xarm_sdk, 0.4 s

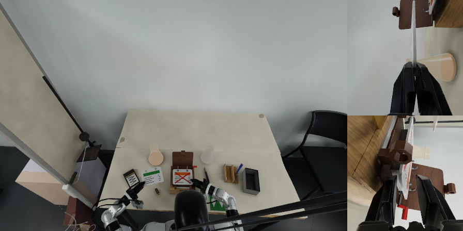R 270 -46 105, 51 84 -18, 9 15 98, 22. L 245 224 149, 72 -69 -1, -1 0 -100, 3. Camera -116 59 1077, 68 0 -73, -1 -100 -1
right.set_servo_cartesian([270.4, -45.6, 105.4, 100.3, 0.0, 148.6])
right.set_gripper_position(225)
left.set_servo_cartesian([244.6, 224.4, 149.4, -90.3, -0.4, -133.8])
left.set_gripper_position(29)

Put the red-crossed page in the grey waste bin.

right.set_servo_cartesian([271.5, -45.4, 105.1, 100.6, 0.3, 148.6])
right.set_gripper_position(183)
left.set_servo_cartesian([244.6, 224.5, 149.6, -90.3, -0.4, -133.7])
left.set_gripper_position(0)
